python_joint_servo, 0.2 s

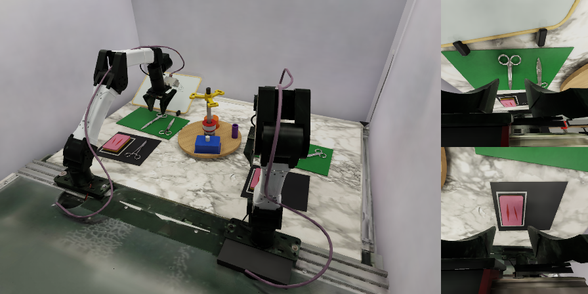R joints 15 74 48 -46 4 11, 229 -248 92, 32 2 -95, 6 -100 0, 81. L joints -1 142 131 -73 1 7, 471 307 54, 10 -1 -100, -12 -99 0, 65. Camera -473 -370 673, 75 29 -59, 37 -93 0
right.servo_j([0.264, 1.286, 0.845, -0.810, 0.064, 0.191])
right.gripper.move(0.081)
left.servo_j([-0.011, 2.481, 2.290, -1.274, 0.011, 0.118])
left.gripper.move(0.065)

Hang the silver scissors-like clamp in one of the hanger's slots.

left.servo_j([-0.004, 2.489, 2.328, -1.311, 0.015, 0.151])
